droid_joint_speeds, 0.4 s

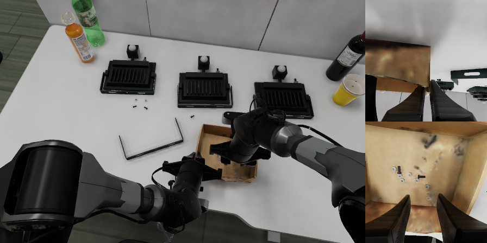R joints 38 106 -57 -2 47 32, 253 -122 50, 1 1 -100, 9 -100 -1, 36. L joints -76 118 -57 78 48 38, 240 -20 50, 73 -4 -68, -2 100 -8, 6. Camera 13 -28 705, 45 9 -89, 19 -98 0

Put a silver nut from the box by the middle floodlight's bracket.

[0.00, 0.00, -0.02, 0.01, 0.02, -0.01, 0.63, 0.00, 0.00, 0.00, 0.00, 0.00, 0.00, 0.97]
